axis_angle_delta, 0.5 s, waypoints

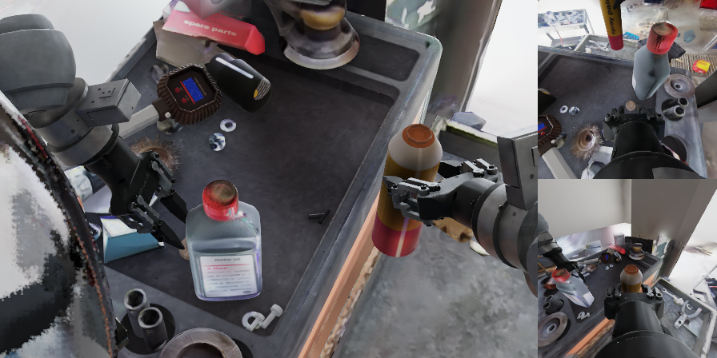R 528 75 157, 40 70 -59, 86 -51 -1, 59. L 363 289 24, 23 -45 -86, -90 -43 -1, 35. Camera 31 -119 790, 48 39 -79, 63 -78 0

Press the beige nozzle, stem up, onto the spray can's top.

right position: 1.2 7.0 3.6; rotation: -0.78 -0.62 0.04 0.4; gripper: 1.8
left position: 0.2 -0.6 -1.2; rotation: 0.07 0.85 -0.52 0.9; gripper: 0.0
